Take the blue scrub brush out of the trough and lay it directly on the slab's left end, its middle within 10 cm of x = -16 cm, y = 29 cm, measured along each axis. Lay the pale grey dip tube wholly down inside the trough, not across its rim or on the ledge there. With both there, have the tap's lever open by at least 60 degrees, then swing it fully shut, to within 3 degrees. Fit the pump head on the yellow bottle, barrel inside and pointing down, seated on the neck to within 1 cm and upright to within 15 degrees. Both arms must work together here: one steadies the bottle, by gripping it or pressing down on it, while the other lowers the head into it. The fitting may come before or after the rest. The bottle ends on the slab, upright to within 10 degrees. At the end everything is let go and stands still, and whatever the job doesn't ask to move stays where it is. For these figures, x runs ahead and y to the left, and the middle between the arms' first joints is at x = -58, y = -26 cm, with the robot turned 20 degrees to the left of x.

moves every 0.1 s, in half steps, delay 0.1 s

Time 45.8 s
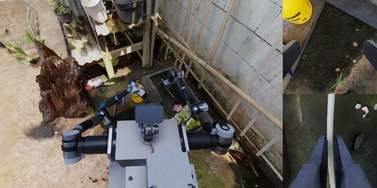C558 R568838474490598520590501543005e604766375 L501778413518596521578499437060e426762369

R503604476e489516483
R501542488e496508492
R500508496
hold
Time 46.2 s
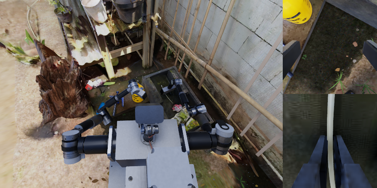C558 R569857470491598518590501543005e601769372 L501778413518596521578499437060e426762369

hold
hold
R498506500502500500490
R500512500
R500514500
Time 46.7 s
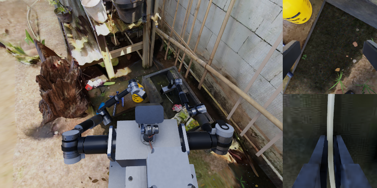C558 R568857471490598519590501543005e601769372 L501778413518596521578499437060e426762369

R500516500
R498508500498500500522
R500502498498500500522
R500498500500500500508
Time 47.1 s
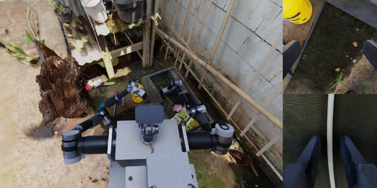C558 R569861470491598518590501543022e600769373 L501778413518596521578499437060e426762369

hold
hold
hold
R500472500
R500442498
